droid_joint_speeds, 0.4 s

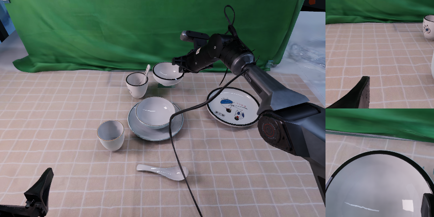R joints 17 150 -144 8 43 6, 608 -50 91, 55 36 -75, 25 -93 -26, 8. L joints -1 -1 2 -7 16 6, 177 286 154, 97 -5 -25, -5 -100 2, 99. Camera 14 31 518, 68 -2 -73, 1 -100 3

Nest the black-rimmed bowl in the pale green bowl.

[-0.03, -0.21, 0.32, 0.08, -0.07, -0.15, 1.00, 0.00, 0.00, 0.00, 0.00, 0.00, 0.00, 0.00]
